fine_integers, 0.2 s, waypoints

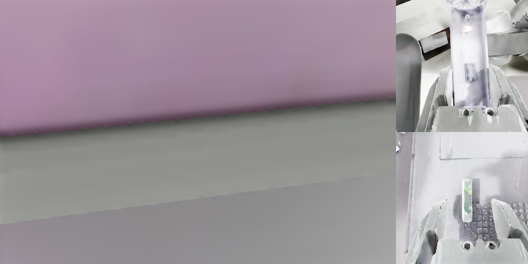R 236 0 41, 4 71 -71, 100 -7 -1, 50. L -31 190 10, 68 -29 -68, -38 -92 1, 38. Camera 636 -47 394, -82 19 -54, 23 97 0
23555,7,4070,-18242,-17048,-7511,4964,-3099,18972,955,26819,-5301,11758,3769

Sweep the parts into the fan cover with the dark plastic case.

23358,483,2937,-18188,-17037,-7374,3697,-2889,19679,-530,27155,-5420,11245,0
